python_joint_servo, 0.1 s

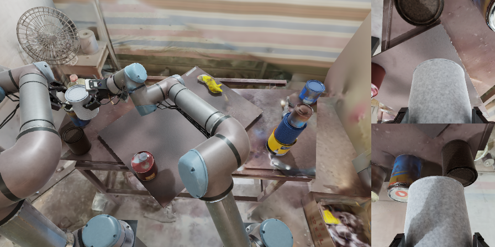R joints 127 -51 64 -146 -52 -33, 510 455 318, 5 81 -58, -100 7 1, 84. L joints 119 -76 84 -86 -133 107, 502 525 320, 19 -67 -71, 96 28 -1, 80. Camera -122 34 1061, 57 -1 -82, 2 -100 3
right.servo_j([2.222, -0.884, 1.121, -2.540, -0.904, -0.575])
right.gripper.move(0.084)
left.servo_j([2.075, -1.330, 1.461, -1.493, -2.316, 1.871])
left.gripper.move(0.080)

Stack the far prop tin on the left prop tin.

right.servo_j([2.247, -0.858, 1.105, -2.556, -0.909, -0.567])
right.gripper.move(0.073)
left.servo_j([2.108, -1.331, 1.481, -1.492, -2.318, 1.897])
left.gripper.move(0.069)
